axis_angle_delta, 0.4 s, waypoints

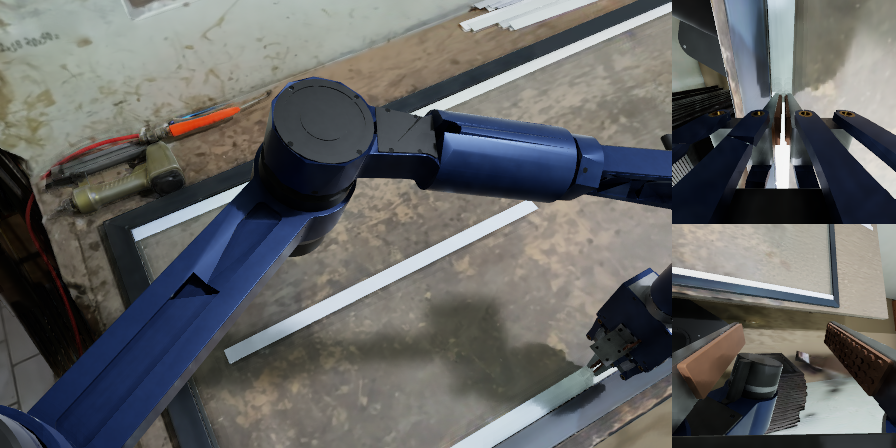R 237 -501 324, 55 7 -83, 51 -81 28, 75. L 263 -65 45, -1 0 -100, 85 53 -1, 3. Camera 9 241 754, 54 7 -84, 7 -100 -4

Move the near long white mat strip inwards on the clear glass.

right position: 0.2 -0.1 0.1; rotation: 0.98 0.06 -0.20 0.1
left position: 0.1 -0.1 -0.3; rotation: 0.45 -0.15 0.88 0.2; gripper: 0.4
